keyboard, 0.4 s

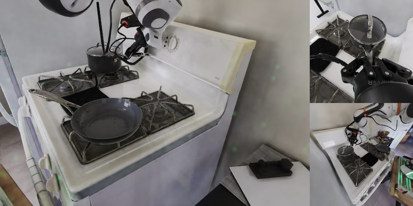R -119 303 898, -59 75 29, 38 -6 92, 22. Camera 423, 2 52 85, 100 -4 0

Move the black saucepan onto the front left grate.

> r2 x22
